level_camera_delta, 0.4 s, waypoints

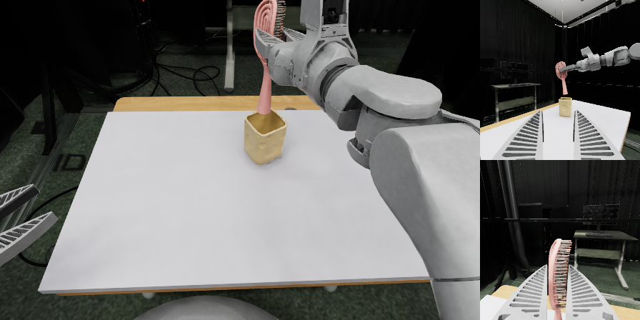R 62 259 535, -28 20 94, 96 3 28, 34. L -286 366 219, 71 1 71, 71 0 -71, 55. Camera 564, 2 76 65, 100 -2 0

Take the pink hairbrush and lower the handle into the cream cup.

R507571492500500500466 L500500500500500500501
